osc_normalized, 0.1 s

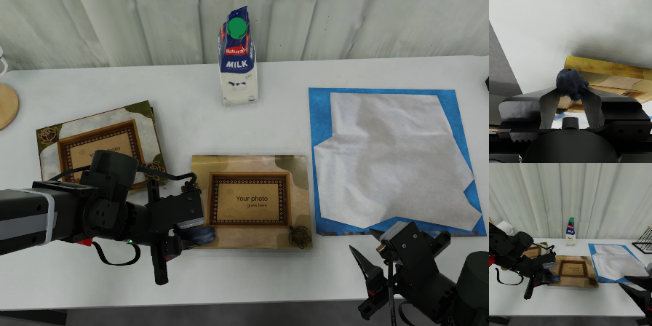R 312 -177 99, 68 55 -48, -63 78 0, 42. L 329 102 53, 7 -61 -79, 97 23 -8, 26. Camera 152 -5 702, 44 3 -90, 3 -100 -2

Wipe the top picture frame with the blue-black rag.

[0.000, 0.000, 0.000, 0.000, 0.000, 0.000, 0.00, 0.002, -0.104, 0.001, -0.022, 0.000, -0.011, 1.00]
